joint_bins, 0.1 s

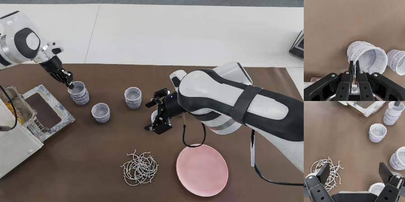R joints 27 4 6 -121 60 139 -97, 486 25 200, 2 71 -70, 100 -3 0, 88. L joints 2 41 -4 -71 -15 105 31, 714 377 87, -12 -29 -95, -39 -87 32, 8. Camera 151 16 792, 56 -2 -83, 0 -100 2

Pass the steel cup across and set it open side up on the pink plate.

128 128 128 128 128 128 128 255 127 122 128 125 127 126 123 0
